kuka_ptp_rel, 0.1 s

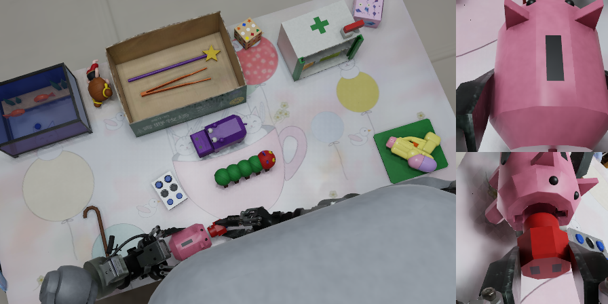R joints -45 51 -66 71 -32 19 31, 188 18 55, 27 88 -39, 70 10 71, 34. L joints 85 -63 -18 -82 15 -22 55, 180 100 56, 10 -78 -61, -99 -14 1, 66. Camera 99 33 1221, 21 -7 -97, -31 -95 0

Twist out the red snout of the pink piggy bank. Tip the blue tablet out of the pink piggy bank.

R: PTP_REL {A1 -0.04, A2 0.22, A3 0.01, A4 -0.04, A5 0.03, A6 -0.15, A7 -0.09}
R: GRIP(0.0)
L: GRIP(25.8)
